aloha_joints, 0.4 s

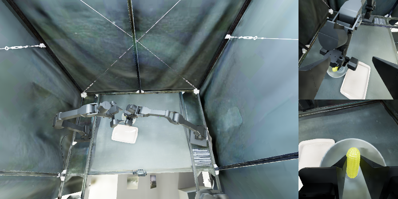R joints -2 147 129 -32 0 0, 149 141 107, 15 63 -76, 97 -23 0, 20. L joints 0 72 78 -49 -1 -1, 76 147 304, 17 -73 -67, -97 -23 0, 86. Camera -328 -66 1266, 49 1 -87, 2 -100 0
[0.006, 1.250, 1.369, -0.850, -0.018, -0.011, 1.00, -0.027, 2.560, 2.259, -0.563, -0.006, -0.002, 0.24]

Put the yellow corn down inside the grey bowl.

[0.006, 1.250, 1.369, -0.850, -0.018, -0.011, 1.00, -0.028, 2.577, 2.270, -0.568, -0.011, 0.002, 0.00]
